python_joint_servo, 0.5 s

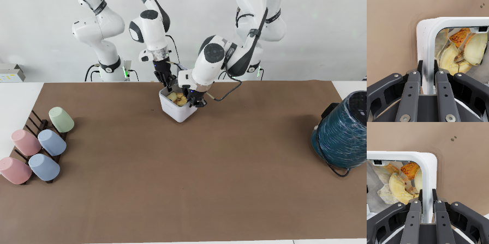R joints 22 -22 30 -156 17 151 83, 292 -63 109, 19 18 -97, -68 -69 -26, 16. L joints -21 5 -21 -123 -16 124 15, 390 37 111, -21 -17 -96, -67 -69 27, 17. Camera 1061 -30 886, -59 3 -81, 3 100 2
right.servo_j([0.381, -0.388, 0.521, -2.715, 0.295, 2.628, 1.453])
right.gripper.move(0.016)
left.servo_j([-0.369, 0.088, -0.359, -2.140, -0.286, 2.160, 0.269])
left.gripper.move(0.017)

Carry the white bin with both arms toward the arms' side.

right.servo_j([0.357, -0.351, 0.551, -2.710, 0.279, 2.657, 1.495])
right.gripper.move(0.000)
left.servo_j([-0.368, 0.093, -0.360, -2.172, -0.295, 2.218, 0.306])
left.gripper.move(0.000)
